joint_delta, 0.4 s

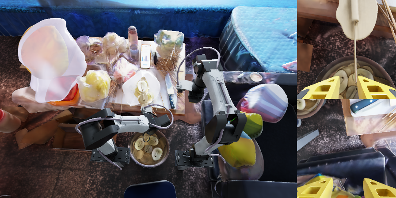R joints 6 92 90 -87 -1 -73, 280 -195 645, 1 2 -100, 98 -17 1, 34. L joints -64 89 43 -40 -30 -72, 185 47 482, 49 16 -86, 19 -98 -8, 19. Camera -138 17 1363, 48 2 -88, 5 -100 0

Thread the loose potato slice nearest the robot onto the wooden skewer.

R500500500500500500499 L546352515400506543501
